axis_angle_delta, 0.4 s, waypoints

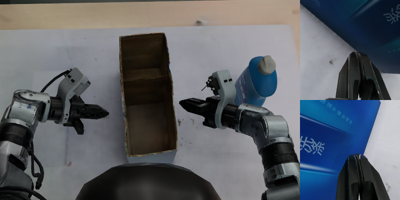R 335 -62 65, 39 78 -49, 39 -63 -68, 0. L 310 119 59, 13 -80 -59, -69 -50 53, 0. Camera 80 10 784, 34 1 -94, 2 -100 0

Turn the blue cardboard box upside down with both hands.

right position: -0.3 0.1 -0.3; rotation: -0.46 0.63 0.63 1.0
left position: 0.0 0.0 0.0
